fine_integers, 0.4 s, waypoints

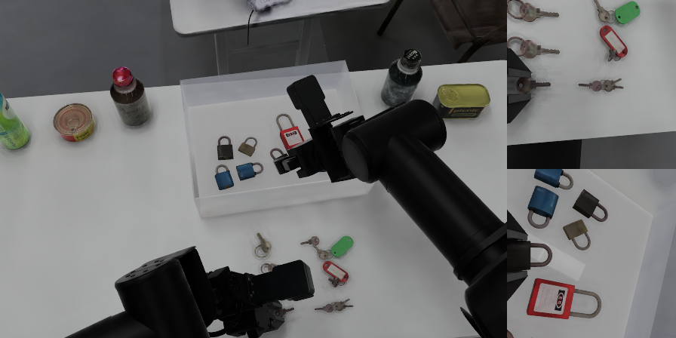R 609 -62 33, 37 38 -85, 47 -86 -18, 31. L 331 2 21, 2 -47 -88, -100 -4 0, 16. Camera 142 55 870, 48 -5 -88, -11 -99 0
60928,-6204,3333,-26906,-6210,-6741,3090,33052,208,2119,19898,-19149,5002,1625

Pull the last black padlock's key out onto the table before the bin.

61124,-6074,2616,-26978,-6251,-6690,1888,33035,91,2059,19932,-19130,5035,192
